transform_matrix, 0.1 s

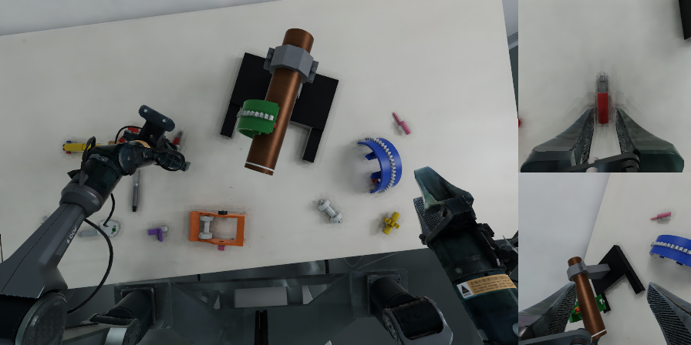R 263 -267 287, 79 6 -61, -55 -37 -75, 82. L 390 212 24, 22 -14 -96, -51 -86 1, 27. Camera 296 -17 696, 2 1 -100, -5 -100 -1
right matrix: 0.276 -0.551 0.787 0.263 -0.925 -0.375 0.062 -0.267 0.261 -0.746 -0.613 0.287; gripper: 0.082
left matrix: 0.828 -0.514 0.223 0.390 -0.494 -0.858 -0.143 0.212 0.265 0.008 -0.964 0.024; gripper: 0.027

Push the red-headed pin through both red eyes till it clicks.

right matrix: 0.253 -0.517 0.818 0.288 -0.874 -0.485 -0.036 -0.292 0.415 -0.706 -0.574 0.279
left matrix: 0.831 -0.511 0.220 0.385 -0.493 -0.859 -0.137 0.216 0.259 0.006 -0.966 0.038; gripper: 0.028
